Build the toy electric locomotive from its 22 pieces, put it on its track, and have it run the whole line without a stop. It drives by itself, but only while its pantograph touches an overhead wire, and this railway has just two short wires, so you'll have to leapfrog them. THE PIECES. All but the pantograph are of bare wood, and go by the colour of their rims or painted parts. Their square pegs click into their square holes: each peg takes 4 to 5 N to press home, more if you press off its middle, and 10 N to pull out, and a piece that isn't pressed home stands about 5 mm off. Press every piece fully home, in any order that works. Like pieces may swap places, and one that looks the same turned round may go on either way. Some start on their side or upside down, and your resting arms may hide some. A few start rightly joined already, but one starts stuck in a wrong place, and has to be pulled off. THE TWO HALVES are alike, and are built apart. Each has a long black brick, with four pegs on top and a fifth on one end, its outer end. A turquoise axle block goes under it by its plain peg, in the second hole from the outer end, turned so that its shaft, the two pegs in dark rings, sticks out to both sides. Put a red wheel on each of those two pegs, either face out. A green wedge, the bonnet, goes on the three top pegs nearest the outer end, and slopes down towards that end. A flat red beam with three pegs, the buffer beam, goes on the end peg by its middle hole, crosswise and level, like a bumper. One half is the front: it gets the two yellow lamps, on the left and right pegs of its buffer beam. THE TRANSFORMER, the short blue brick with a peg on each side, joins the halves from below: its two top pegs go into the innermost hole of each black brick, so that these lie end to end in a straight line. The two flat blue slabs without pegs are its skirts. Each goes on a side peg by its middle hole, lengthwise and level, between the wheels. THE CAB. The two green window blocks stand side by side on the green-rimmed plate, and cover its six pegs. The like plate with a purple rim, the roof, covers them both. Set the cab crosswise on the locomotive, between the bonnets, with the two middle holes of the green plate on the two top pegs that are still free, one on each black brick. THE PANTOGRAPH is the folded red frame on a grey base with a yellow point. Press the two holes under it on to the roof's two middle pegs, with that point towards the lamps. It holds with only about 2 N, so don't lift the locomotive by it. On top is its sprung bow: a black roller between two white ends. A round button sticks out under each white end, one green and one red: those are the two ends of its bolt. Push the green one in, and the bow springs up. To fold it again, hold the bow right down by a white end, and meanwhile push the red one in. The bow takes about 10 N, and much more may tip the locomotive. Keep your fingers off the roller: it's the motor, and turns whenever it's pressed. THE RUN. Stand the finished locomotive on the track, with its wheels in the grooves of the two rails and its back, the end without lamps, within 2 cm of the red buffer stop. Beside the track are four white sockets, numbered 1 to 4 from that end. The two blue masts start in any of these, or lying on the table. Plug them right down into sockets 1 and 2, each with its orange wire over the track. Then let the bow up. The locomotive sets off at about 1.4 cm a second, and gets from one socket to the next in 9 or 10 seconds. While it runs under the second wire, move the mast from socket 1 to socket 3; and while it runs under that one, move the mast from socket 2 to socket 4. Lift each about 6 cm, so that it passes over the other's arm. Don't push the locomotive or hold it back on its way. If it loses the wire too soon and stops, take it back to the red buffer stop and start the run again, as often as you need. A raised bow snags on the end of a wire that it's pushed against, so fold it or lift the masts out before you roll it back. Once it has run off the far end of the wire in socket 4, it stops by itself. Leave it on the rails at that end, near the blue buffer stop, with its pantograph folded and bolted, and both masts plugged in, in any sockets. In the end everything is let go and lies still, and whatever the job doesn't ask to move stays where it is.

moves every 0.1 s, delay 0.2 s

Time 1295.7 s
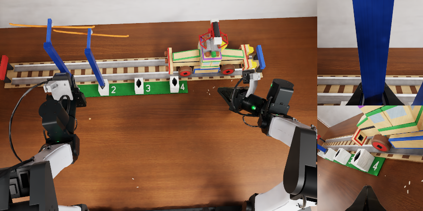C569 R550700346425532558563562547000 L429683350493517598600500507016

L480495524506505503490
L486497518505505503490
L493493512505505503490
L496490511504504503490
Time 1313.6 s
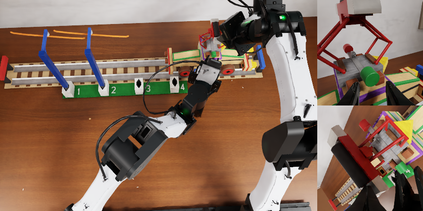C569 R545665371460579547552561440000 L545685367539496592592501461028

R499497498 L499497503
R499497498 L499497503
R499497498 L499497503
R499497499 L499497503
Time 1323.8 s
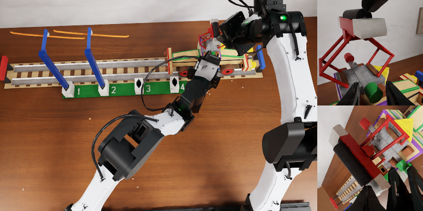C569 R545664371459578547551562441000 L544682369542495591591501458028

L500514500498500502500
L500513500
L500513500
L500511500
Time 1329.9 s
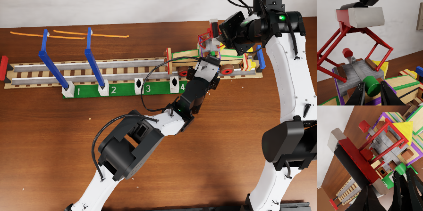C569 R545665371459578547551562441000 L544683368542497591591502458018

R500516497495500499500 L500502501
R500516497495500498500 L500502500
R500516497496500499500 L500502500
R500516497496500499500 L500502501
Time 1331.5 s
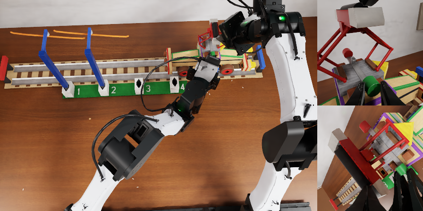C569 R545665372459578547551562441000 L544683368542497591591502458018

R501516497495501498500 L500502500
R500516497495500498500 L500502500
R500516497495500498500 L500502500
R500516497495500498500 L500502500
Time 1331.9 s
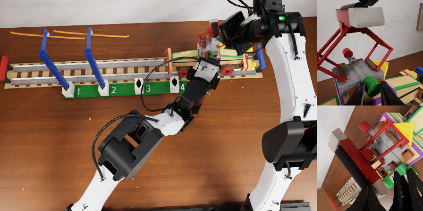C569 R545665372459578547551562441000 L544683368542497591591502458018

R500516497495500498500 L500502500
R500515497495500498500
R500515497496500499500
R500514498496500499500
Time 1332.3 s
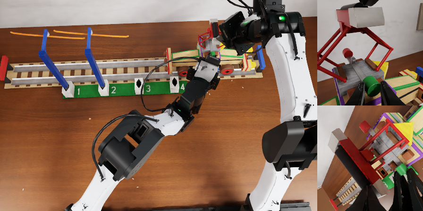C569 R545665372459578547551562441000 L544683368542497591591502458018

R500515497496500499500
R500515497496500499500
R501515497495500498500
R500514497496500499500
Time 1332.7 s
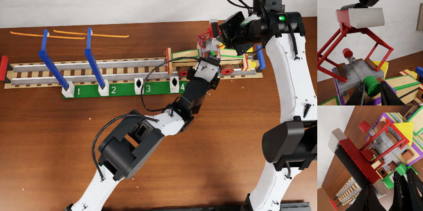C569 R545665372459578547551562441000 L544684368542497591591502458018

R500513498496500499500
R500514497496500499500
R500514498496500499500
R501513497496501499500
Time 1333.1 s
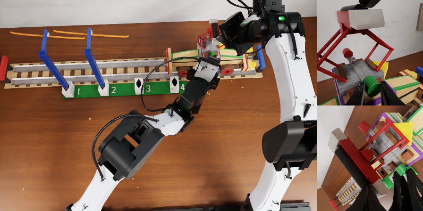C569 R545665372459578547551562441000 L544684368542497591591501458018

R500514497496500499500
R500514497496500499500
R500514497496500499500
R500514497496500499500
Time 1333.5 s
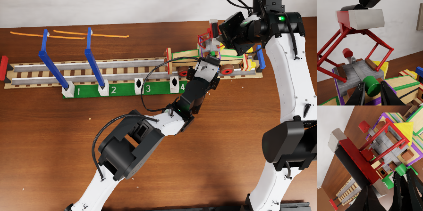C569 R545665372459578547551562441000 L544684368542497591591501458018

R500514497496500499500
R500514497496500499500
R501514497496500499500
R500514497496500499500
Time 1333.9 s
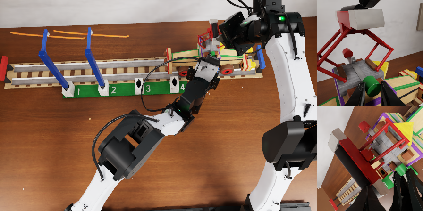C569 R545665372459578547551562441000 L544684368542497591591501458018

R500514497496500499500
R500514497496500499500
R500514497496500499500
R500514497496500499500
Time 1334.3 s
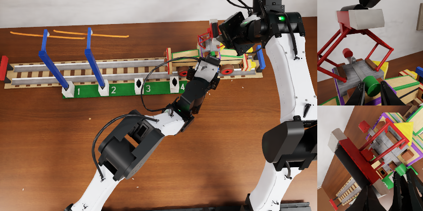C569 R545665372459578547551562441000 L544684368542497591591501458018

R500514497496500499500
R500514497496500499500
R501514497496500499500
R500514497496500499500
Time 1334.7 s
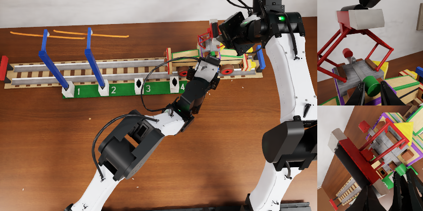C569 R545665372459578547551562441000 L544684368542497591591501458018

R500514497496500499500
R500514497496500499500
R500514497496500499500
R500514497496500499500
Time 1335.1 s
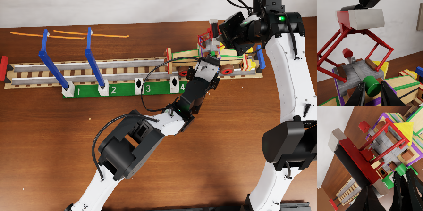C569 R545665372459578547551562441000 L544684368542497591591501458018

R500514497496500499500
R500514497496500499500
R500514497495500499500
R500514497496500499500
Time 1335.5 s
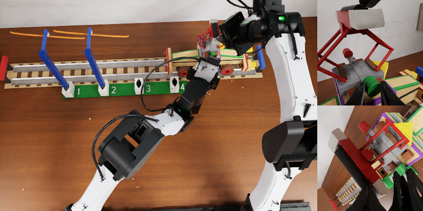C569 R545665372459578547551562441000 L544684368542497591591501458018

R500513498496500499500
R500514497496500499500
R500513498496500499500
R500514497496500499500
R500513497496500499500
R500514497496500499500
R501514497496500499500
R500514497496500499500
R500514497496500499500
R500514497496501499500
R500514497496500499500
R501514497496500499500
R500513497496500499500
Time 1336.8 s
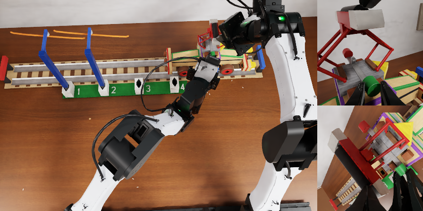C569 R545665372459578547551562441000 L544684368542497591591501458018

R500513497496500499500
R500513497496500499500
R500513497496500499500
R500513497496500499500
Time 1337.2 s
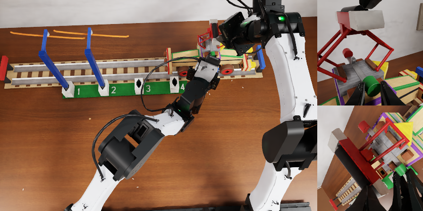C569 R545665372459578547551562441000 L544684368542497591591501458018

R500513497496500499500
R500513497496500499500
R500513497496500499500
R500513497496500499500
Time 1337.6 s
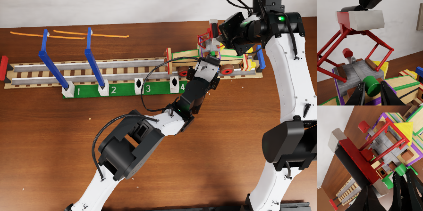C569 R545665372459578547551562441000 L544684368542497591591501458018

R500513497496500499500
R500513497496500499500
R501513497496500499500
R500513497496500499500
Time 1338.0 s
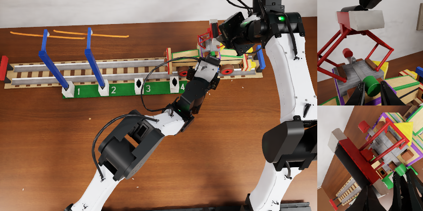C569 R545665372459578547551562441000 L544684368542497591591501458018

R500513497496500499500
R500513497496500499500
R500513497496500499500
R500513497496500499500
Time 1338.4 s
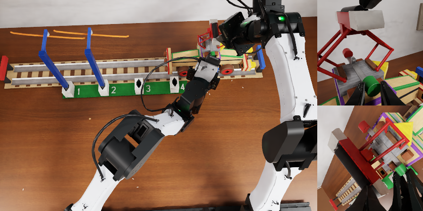C569 R545665372459578547551562441000 L544684368542497591591501458018

R500513497496500499500
R500513497496500499500
R500513497496500499500
R500513497496500499500
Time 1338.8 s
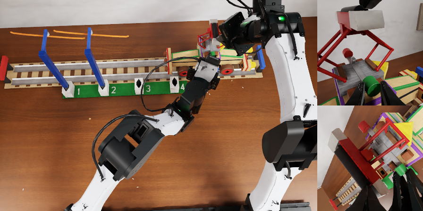C569 R545665372459578547551562441000 L544684368542497591591501458018

R500513497496500499500
R500513497496500499500
R500513497496500499500
R500513497496500499500
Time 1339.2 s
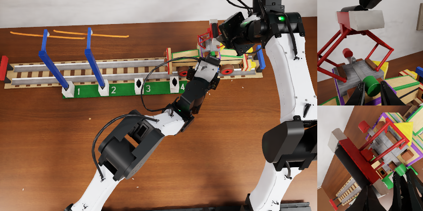C569 R545665372459578547551562441000 L544684368542497591591501458018

R500513497496500499500
R500513497496500499500
R500513497496500499500
R500513497496500499500
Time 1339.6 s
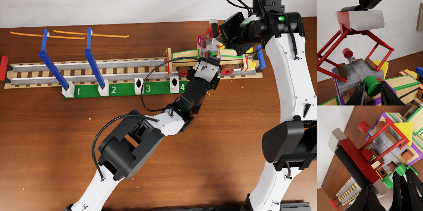C569 R545665372459578547551562441000 L544684368542497591591501458018

R500513497496500499500
R500513497496500499500
R500513497496500499500
R500513497496500499500
R500513497496500499500
R500513497496500499500
R500513497496500499500
R500513497496500499500
R500513497496500499500
R500513497496500499500
R500513497496500499500
R500513497496500499500
R501513497496500499500
R500513497496500499500
R500513497496500499500
R500513497496500499500
R500513497496500499500
R500513497496500499500
R500513497496500499500
R500513497496500499500
R500513497496500499500
R500513497496500499500
R501513497496500499500
R500513497496500499500
R500513498496500499500
R500513497496500499500
R500513498496500499500
R500513498496500499500
R500512498496500499500
R500512498496500499500
R500512498496500499500
R500512498496500499500
R500512498496500499500
R500512498496500499500
R500512498496500499500
R500512498496500499500
R500512498496500499500
R500512498496500499500
R499495500500500500500
R499477502503499501500
R496473500505499501500
R493468500508498502500
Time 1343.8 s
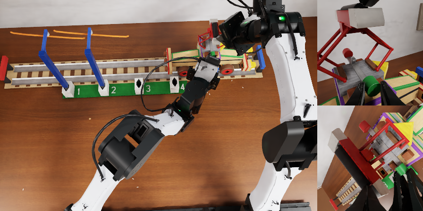C569 R545665371459579546551562440000 L544684368542497591591502458018

R491468498509498503500
R490468497509498503500
R492472497508499502500
R495475497507499502500
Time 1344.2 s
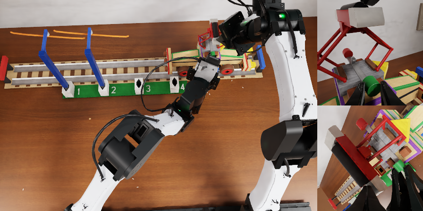C569 R544665371460580545552560439000 L544684368542497591591502458018

R498478497506500502500
R499481497505500501500
R499483497504500501500
R499486497504501501500
